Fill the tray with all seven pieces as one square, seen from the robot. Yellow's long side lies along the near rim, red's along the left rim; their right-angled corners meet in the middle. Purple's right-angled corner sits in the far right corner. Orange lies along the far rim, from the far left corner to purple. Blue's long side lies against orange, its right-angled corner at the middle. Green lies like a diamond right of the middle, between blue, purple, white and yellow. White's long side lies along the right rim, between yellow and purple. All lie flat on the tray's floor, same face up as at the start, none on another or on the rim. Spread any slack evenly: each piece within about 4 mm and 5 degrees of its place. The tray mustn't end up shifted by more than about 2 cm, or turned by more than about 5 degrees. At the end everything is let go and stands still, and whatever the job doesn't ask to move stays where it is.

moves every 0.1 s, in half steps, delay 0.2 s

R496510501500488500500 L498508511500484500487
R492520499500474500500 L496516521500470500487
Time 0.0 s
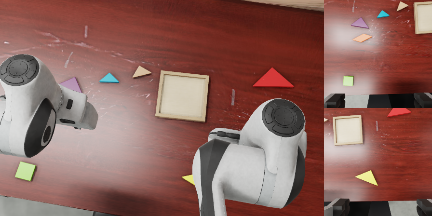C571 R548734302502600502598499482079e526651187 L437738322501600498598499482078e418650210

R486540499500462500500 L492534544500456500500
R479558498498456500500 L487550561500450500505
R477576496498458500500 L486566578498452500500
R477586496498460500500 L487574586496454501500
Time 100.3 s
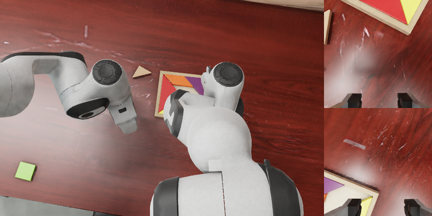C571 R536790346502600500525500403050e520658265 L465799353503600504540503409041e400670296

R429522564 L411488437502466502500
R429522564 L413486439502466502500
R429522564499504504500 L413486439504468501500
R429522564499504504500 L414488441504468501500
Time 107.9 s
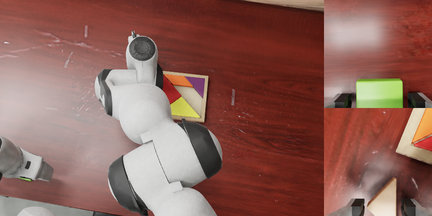C571 R481810389494597522526523406043e499693287 L395810307501600499597499475064e383660269

R499496504 L501494496
L505496495
L505498495
L506500497
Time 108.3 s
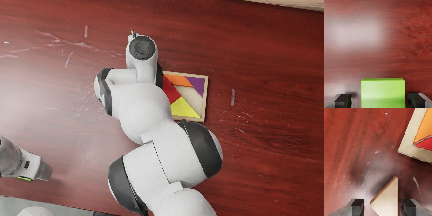C571 R481809390494597523526523406043e500692287 L394809308500600500597500475064e384659269

hold
hold
hold
hold
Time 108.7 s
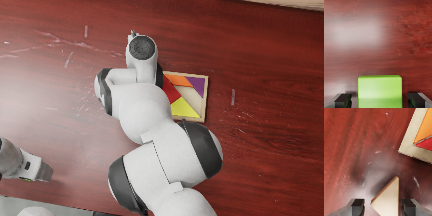C571 R481809390494597523526523406043e500692287 L394809307500600500597500475064e384659269

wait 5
R500504502
R500506502
R500506502
R500506502
R500506502
R500506502
R500506502
R500504502
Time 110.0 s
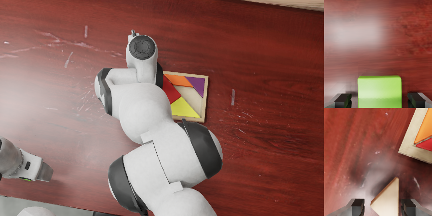C571 R481809390494597522526523406043e500692287 L395809307500600500597500475064e384659269

hold
hold
hold
hold
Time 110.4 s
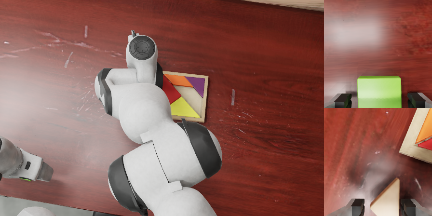C571 R481810390494597522526523406043e499693287 L395809307500600500597500475064e384659269

R500498500500500500484
R500500500500500500484
R500500500500500500492
R500500500500500500495
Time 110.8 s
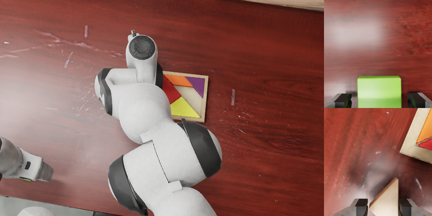C571 R481810390494597522526523406034e499693287 L395809307500600500597500475064e384659269

R500500500500500500495
R500500500500500500495
R500500500500500500505
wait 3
R502482498
R504466497500498500500
R516448487497482496500
R529434472493466495500
R550432454491458494500
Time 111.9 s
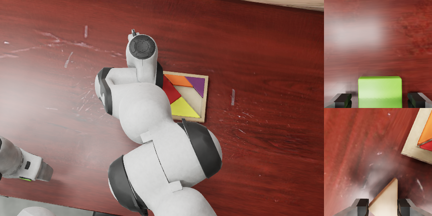C571 R481809391494597523527524407033e500692287 L394809307500600500597500475064e384659269

R569438434490454492500
R564450431491462494500
R565462421491462494500
R566470417491462494500
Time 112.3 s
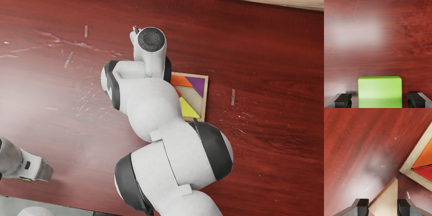C571 R488802389493598520544520413032e504686286 L394809307500600500597500475064e384659269

R556476420493464493500
R562478419493462493500
R566480417495460493500
R559480424497464493500
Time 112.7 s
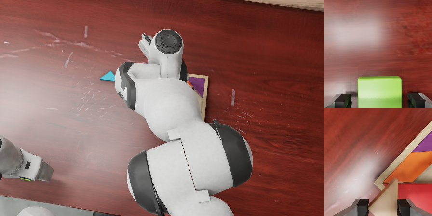C571 R499799382493599515560516421032e511679283 L395809307500600500597500475064e384659269

R563484421497462493500
R565486421499458492500
R552488429501464492500
R556492429501460492500
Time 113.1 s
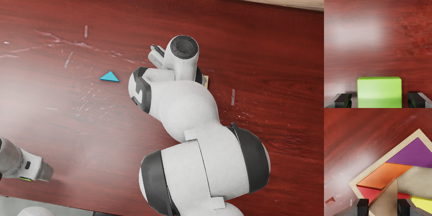C571 R509799374494599510573511433032e516674281 L395809307500600500597500475064e384659269

R552494431501458492500
R540492440501464492500
R534496445502464491500
R527496450503464493500
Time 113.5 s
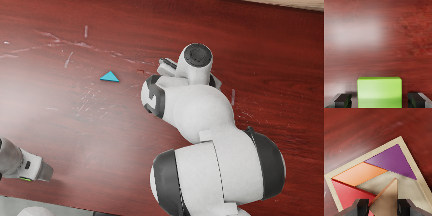C571 R518800368496600508585507448032e521671279 L395809307500600500597500475064e384659269

R522498453503464493500
R515496461503474495500
R512498465503474495500
R506498468503472495500
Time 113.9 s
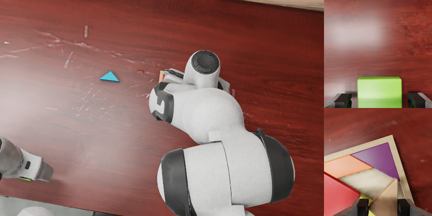C571 R524801363498600507592504462032e524669279 L395809307500600500597500475064e384659269

R504500469503472493500
R505500471505472493500
R501498473503478495500
R500502476503478495500
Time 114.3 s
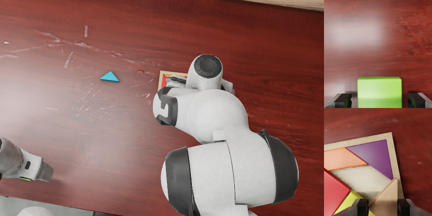C571 R526803361500600507596502473032e525669279 L395809307500600500597500475064e384659269

R498506478503476495500
R497506482504480497500
R495504483504486497500
R493502485504490499500
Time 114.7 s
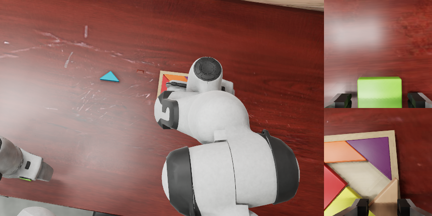C571 R527804360501600508598500482032e526669279 L395809307500600500597500475064e384659269

R493502485504494499500
R493502485504494499500
R493502485
R494502487
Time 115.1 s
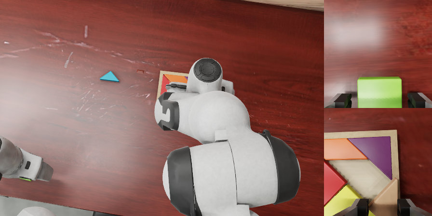C571 R527804360501600508599500486032e526669279 L395809307500600500597500475064e384659269

R496498489
R499494494
R500492498
R500492500
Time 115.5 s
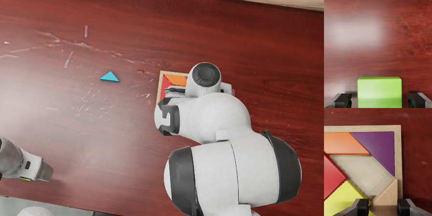C571 R526805358501600510599500488032e526669279 L395809307500600500597500475064e384659269

R500492500
R500494498
R500496498
hold
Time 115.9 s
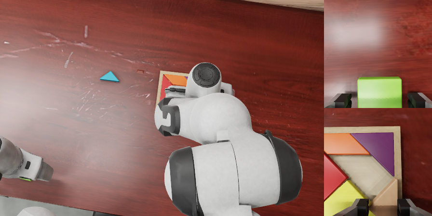C571 R526805359501599510599500488032e527669279 L395809307500600500597500475064e384659269

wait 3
R498502500
R498504502496500501500
R498506502
R497506505496498501500
R498508509
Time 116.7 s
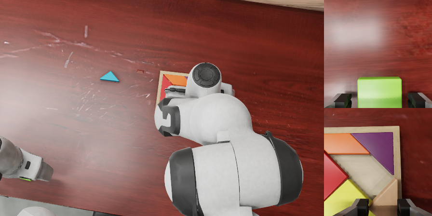C571 R526804358501600510599500488032e527668278 L395809307500600500597500475064e384659269

R498512511
R500514512
R501516514
R503518514
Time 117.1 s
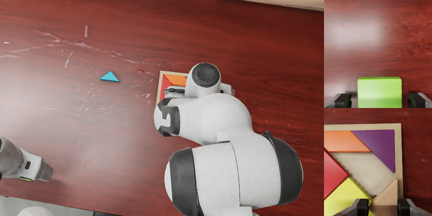C571 R526805358501600509599500488032e527669278 L395809307500600500597500475064e384659269

R501522514
R501522514
R501524514
R501524514
R501522516
R501520516
R501518518
R501518518
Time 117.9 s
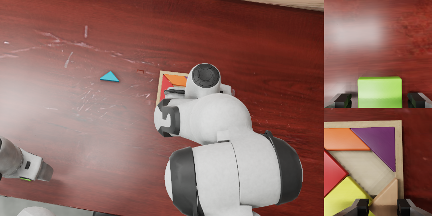C571 R526805357501600508599500488032e527669279 L395809307500600500597500475064e384659269

R501518518
R501518516
R500514512
R501508508
hold
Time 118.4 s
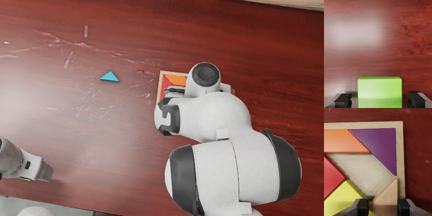C571 R526807359501600508599500488032e527670280 L395809307500600500597500475064e384659269

hold
R499496496
R499496496
R499496496
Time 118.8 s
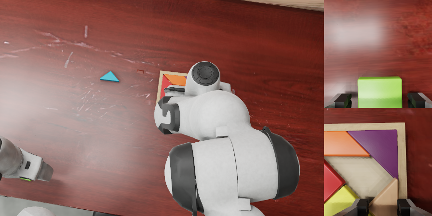C571 R526808360501600508599500488032e527672281 L395809307500600500597500475064e384659269

R499496496
R499496496
R499496496
R499496496
R499496496
R499496496
R499496496
R499496496
R499496496
R499496496
R499496496
R499498496
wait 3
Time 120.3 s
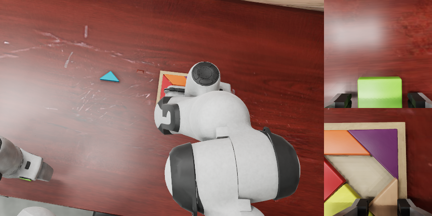C571 R526808359501600508599500489032e527671281 L395809307500600500597500475064e384659269

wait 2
R502500498
R501500496
R503500493
R502500491
R502500491
R502500491
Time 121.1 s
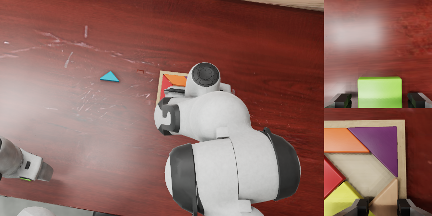C571 R526808359501600508599500489032e527671281 L395809307500600500597500475064e384659269

R503500493
R503498495
hold
hold
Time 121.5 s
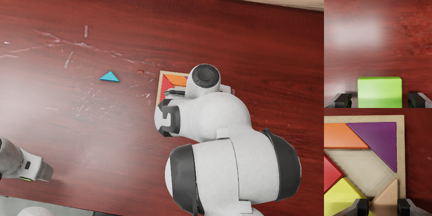C571 R526808357501600507599500489032e527671280 L395809307500600500597500475064e384659269

hold
hold
hold
hold
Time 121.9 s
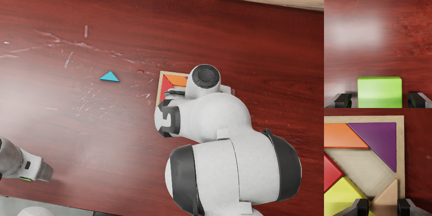C571 R526808357501600507599500489032e527670280 L395809307500600500597500475064e384659269

hold
hold
hold
hold
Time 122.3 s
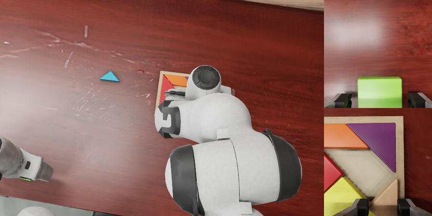C571 R526808357501600508599500489032e527670280 L395809307500600500597500475064e384659269

hold
R500500502500500500514 L500500500500500500478
R500500502500500500510 L500500500500500500478
R500500502500500500507 L500500500500500500490
R500500500 L500500500500500500495
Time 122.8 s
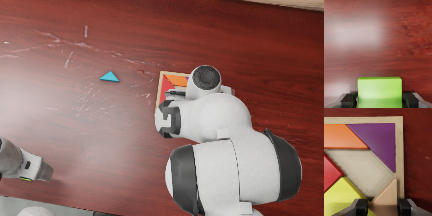C571 R526808357501600508599500489040e527670280 L395809307500600500597500475050e384659269

L500500500500500500495
L500500500500500500495
L500500500500500500505
hold
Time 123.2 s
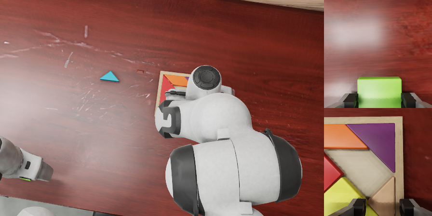C571 R527808357501600508599500489039e527670280 L395809307500600500597500475047e384659269

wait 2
R502488500
R504474497
R510460490498500498500 L502482502
R519450480 L507466503
R532448466494500499500 L528452511502506500500
R543448455492500499500 L548438516505512503500
R539460456492500499500 L547442514505514505500
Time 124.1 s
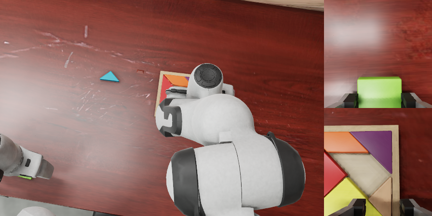C571 R527803357501600509599500489039e528667277 L396808308502600499597498477047e386658268

R540468454494500499500 L559450520505516505500
R540474454494500499500 L565458522505514505500
R542476452494500499500 L575466529505514503500
R535482459494500499500 L557474524505512503500
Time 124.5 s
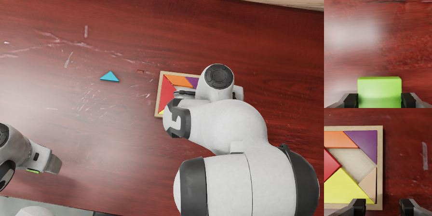C571 R533797352501600508599500488039e530662272 L404802312502600499596498472047e395653266

R537482459 L560480527505514503500
R539482456494500499500 L563482531505514503500
R542482453494500499500 L574482537504514501500
R535484461 L561484533503512504500
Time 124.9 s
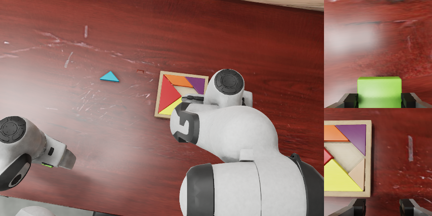C571 R539795347501600507599500488039e533659268 L414799316502600501594498467047e402651267

R537484459 L565486541505514503500
R539484456 L568486546505514503500
R544486453494500501500 L577486555507512503500
R535488461 L568488550505508503500
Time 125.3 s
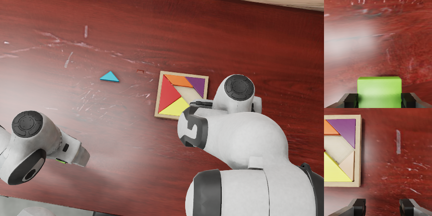C571 R544793342501600507599500488039e535657264 L425797319503600501592498461047e405650268

R537488460 L577490551504506501500
R537488459 L583494554504506499500
R540488454494500501500 L594496556503508495500
R533490461 L580498548501506496500
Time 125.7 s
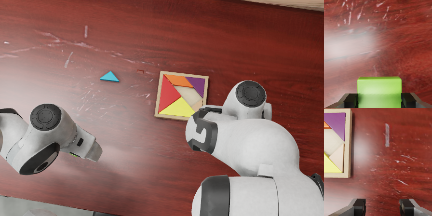C571 R550792337501600506599500489039e537655261 L434796324500600503589501455047e409650270

R535490461 L586502549501506494500
R535490461 L589504551501506494500
R537490459 L598504555501508494500
R530492466494500501500 L584504547501506494500
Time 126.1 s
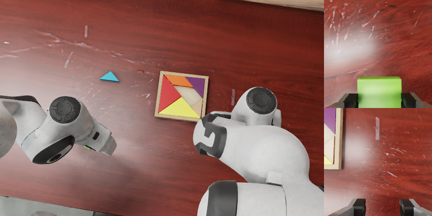C571 R555791332501600505599500489039e538653258 L444794329500600504587502451047e410651274

R528492466 L586506549501508494500
R529492468 L587508551501508494500
R530492466 L593508554501508494500
R525492471 L580510548501506494500
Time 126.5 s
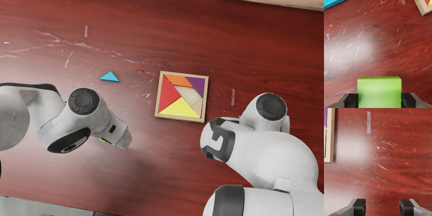C571 R560790328501600504599500489039e540652255 L455794334501600505585502447047e411654279

R525492471494502501500 L582512550501508496500
R523494471 L585514551501508496500
R525494471494500501500 L591516554501510496500
R520494476 L576516549503506495500
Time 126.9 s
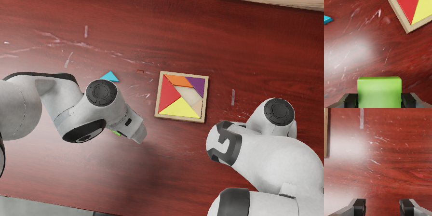C571 R564790324501600503599500489039e541651254 L466793339502600505582501443047e412657285

R520494476 L581518550503508495500
R518494478 L583520552503508495500
R518494476494500501500 L590522557504508497500
R515494481494500501500 L576522549502506498500e525548558
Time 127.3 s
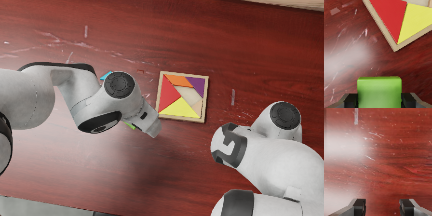C571 R567790322501600503599500489039e541651252 L478793344504600505579500439047e413661290

R515494481494500501500 L581524550502508498500
R513494483 L583524552502508498500
R513496483 L592524556504510497500
R511496484 L576524549502508498500
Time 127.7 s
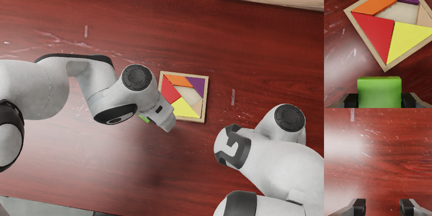C571 R569790320500600502599500488039e542650252 L488793349505600505576500435047e417665296

R508496486 L579528550502510498500
R506496489 L581530552502510498500
R504494491 L588532559504512497500
R503494493 L568530548504512497500
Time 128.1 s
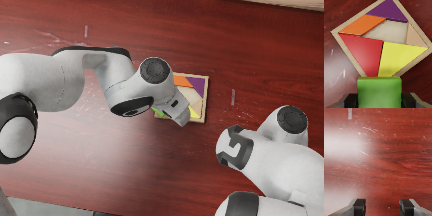C571 R570790318500600501599500488040e542650251 L499793354506600506574499432047e421670301

R503494495 L570534548504514499500
R503496495 L564536547504514499500
L562536548504514499500
L550534541504512499500
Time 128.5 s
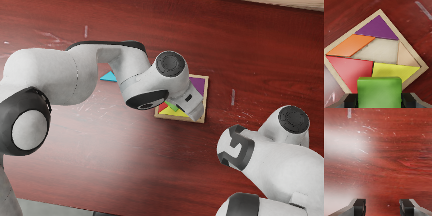C571 R570789318500600500599500488040e542650250 L510794359508600505571498429047e425676306

L544536539504512499500
L537536534506512501500e533544524
L533536533506514501500e533542522
L530534531506512501500
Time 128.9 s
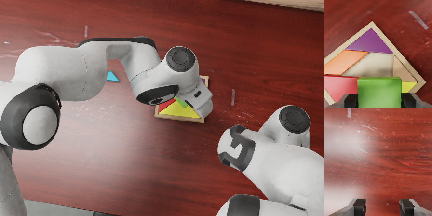C571 R571789317500600500599500489040e542650250 L516796362509599505568498426047e428680309

L529532527506512501500
L523528524504508501500
L519532523504508501500
L516536521504508501500
